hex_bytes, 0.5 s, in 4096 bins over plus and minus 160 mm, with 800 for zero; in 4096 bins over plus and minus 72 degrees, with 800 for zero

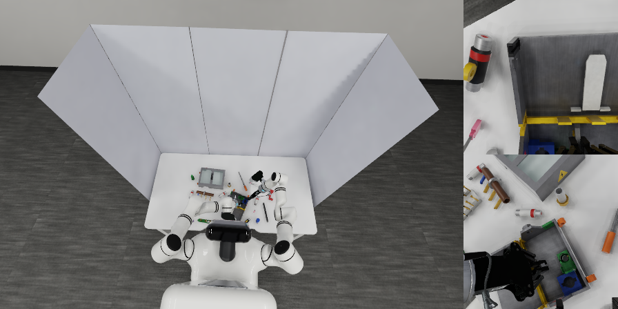R 161 1386 470, -36 93 -2, 69 28 67, 61. L 62 1468 449, 23 91 35, -91 7 42, 7. Camera 1504, 1 87 50, 100 -1 0

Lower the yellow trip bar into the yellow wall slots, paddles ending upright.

80080080080080080000080C80D88F8018037FAECA
